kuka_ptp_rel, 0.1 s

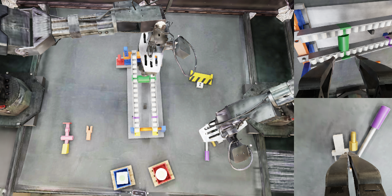R joints 19 -5 52 11 45 -102, -100 -255 22, -12 -6 -99, -40 92 -1, 0. L joints 14 33 -28 -6 95 8, 85 0 145, -15 12 -98, -99 -8 14, 35. Camera -209 -11 784, 29 0 -96, 3 -100 1

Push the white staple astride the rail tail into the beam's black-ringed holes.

R: PTP_REL {A1 -0.05, A2 -0.17, A3 0.04, A4 0.01, A5 0.05, A6 0.13}
